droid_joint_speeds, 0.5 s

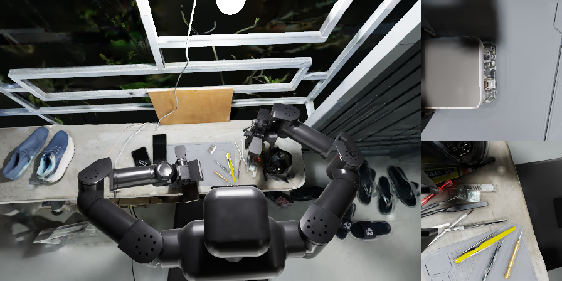R joints -64 -47 82 -94 4 -24 86, 380 -164 126, -25 9 -96, 34 94 0, 40. L joints -75 55 -119 -126 147 1 64, 268 156 21, 0 -1 -100, 13 -99 1, 79. Camera 68 53 1216, 32 -2 -95, -7 -100 0

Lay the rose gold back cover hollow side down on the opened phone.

[-0.01, 0.00, 0.01, 0.00, 0.00, 0.00, 0.00, 0.61, -0.01, -0.06, 0.01, 0.15, 0.03, 0.08, -0.06, 0.37]
